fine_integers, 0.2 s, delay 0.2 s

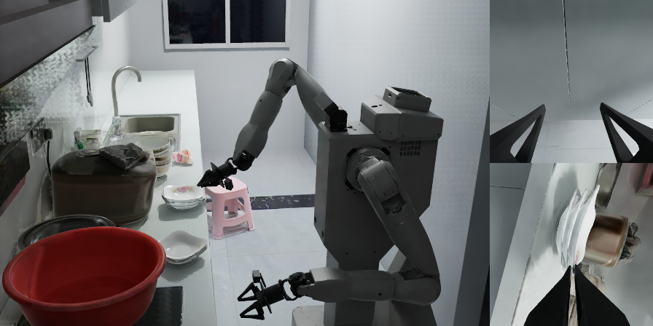R 577 -266 57, 86 40 -32, 23 26 94, 6. L 454 241 -188, 93 -1 -37, -1 -100 -1, 89. Camera 604 1792 902, -10 -93 -34, -99 10 0
57731,-26635,5717,10124,18512,12165,584,45361,24084,-18831,-25970,245,-17668,8927

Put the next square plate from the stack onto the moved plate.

57716,-25325,10579,9887,18636,12299,0,45345,24100,-18832,-25978,249,-17673,8926
